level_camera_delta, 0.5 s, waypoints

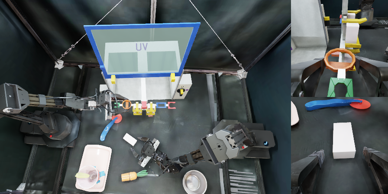R -47 981 140, -77 33 54, 57 -2 82, 61. L -87 840 313, 96 26 8, 7 6 -100, 45. Camera 1000, 1 92 39, 100 -1 0

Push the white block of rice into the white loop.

R489502507498501501501 L500500500500500500455
